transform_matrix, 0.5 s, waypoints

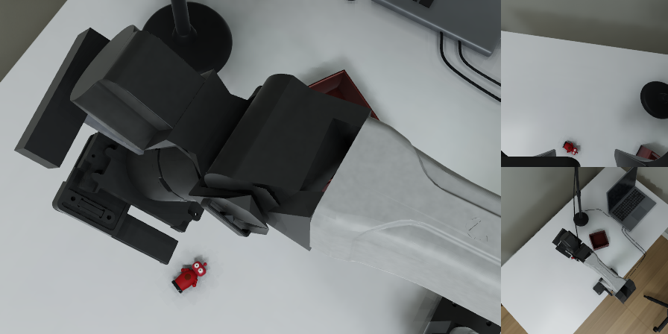R 315 4 196, 60 5 -80, 14 -99 5, 74. Camera 149 127 758, 18 -30 -94, -86 -51 0
matrix: 0.789 0.140 0.598 0.315 0.141 -0.989 0.045 0.004 0.598 0.048 -0.800 0.196; gripper: 0.074

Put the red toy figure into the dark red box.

matrix: 0.723 0.661 0.204 0.287 0.661 -0.746 0.075 0.026 0.202 0.080 -0.976 0.116
